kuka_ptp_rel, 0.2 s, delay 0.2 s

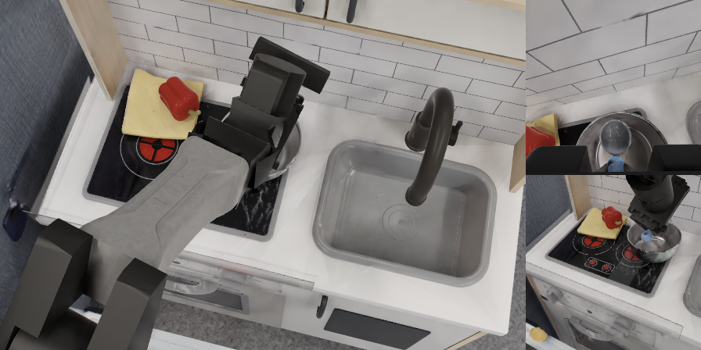R joints -13 102 65 -14 -11 5, 420 -61 133, 65 4 -76, -17 -96 -20, 14. Camera 52 -166 937, 37 9 -93, 24 -97 0

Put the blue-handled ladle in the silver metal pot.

PTP_REL {A1 0.06, A2 2.19, A3 1.76, A4 -1.96, A5 0.28, A6 -0.10}
GRIP(0.0)
